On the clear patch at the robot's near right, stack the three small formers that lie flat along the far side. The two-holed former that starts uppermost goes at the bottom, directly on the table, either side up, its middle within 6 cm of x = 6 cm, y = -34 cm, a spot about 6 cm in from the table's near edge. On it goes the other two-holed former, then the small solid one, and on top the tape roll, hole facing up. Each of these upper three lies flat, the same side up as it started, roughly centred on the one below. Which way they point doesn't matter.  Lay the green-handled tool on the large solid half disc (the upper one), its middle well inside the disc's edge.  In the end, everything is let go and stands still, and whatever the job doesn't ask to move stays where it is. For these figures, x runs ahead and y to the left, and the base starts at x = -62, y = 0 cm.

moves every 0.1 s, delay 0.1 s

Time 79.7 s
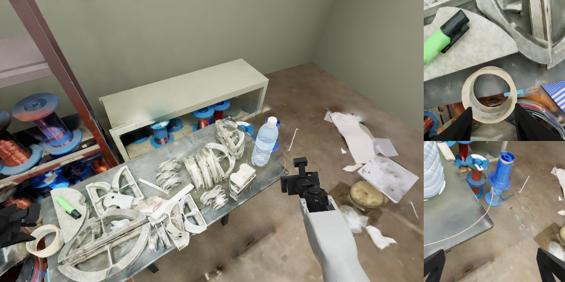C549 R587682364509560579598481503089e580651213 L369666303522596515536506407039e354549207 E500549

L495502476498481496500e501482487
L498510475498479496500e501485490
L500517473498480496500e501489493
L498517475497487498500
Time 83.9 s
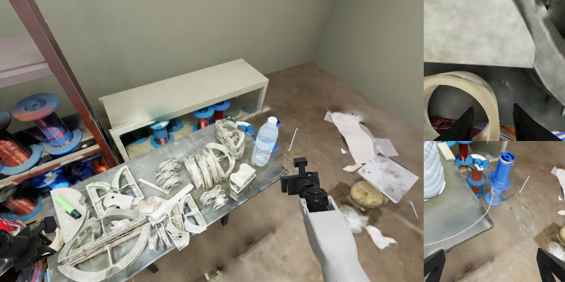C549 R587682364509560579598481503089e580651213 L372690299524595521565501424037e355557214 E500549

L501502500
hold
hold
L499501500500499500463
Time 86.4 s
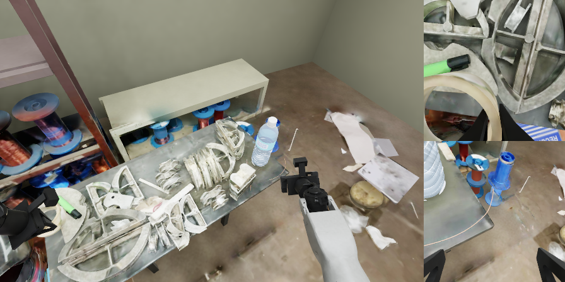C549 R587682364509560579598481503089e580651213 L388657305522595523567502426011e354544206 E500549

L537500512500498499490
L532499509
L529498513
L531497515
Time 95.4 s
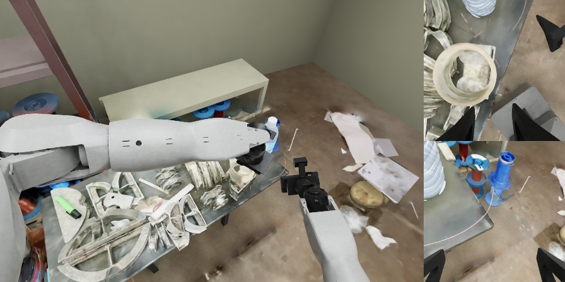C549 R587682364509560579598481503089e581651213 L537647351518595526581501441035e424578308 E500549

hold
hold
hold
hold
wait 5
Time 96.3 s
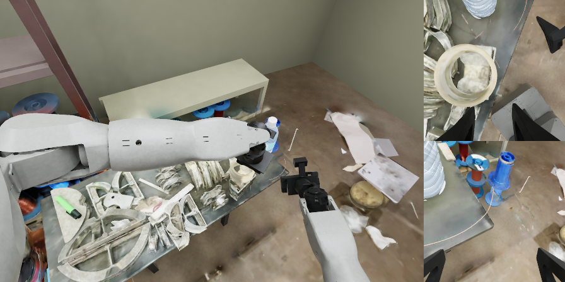C549 R587682364509560579598481503089e581651213 L537647351518595526581501441035e424578308 E500549

hold
hold
hold
hold
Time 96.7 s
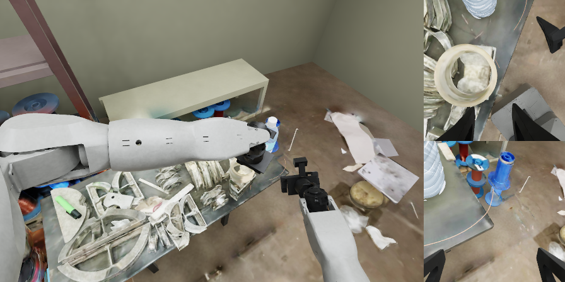C549 R587682364509560579598481503089e581651213 L537647351518595526581501441035e424578308 E500549

hold
hold
hold
hold
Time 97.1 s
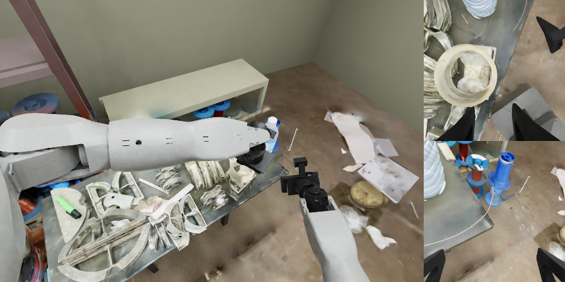C549 R587682364509560579598481503089e581651213 L537647351518595526581501441035e424578308 E500549

done
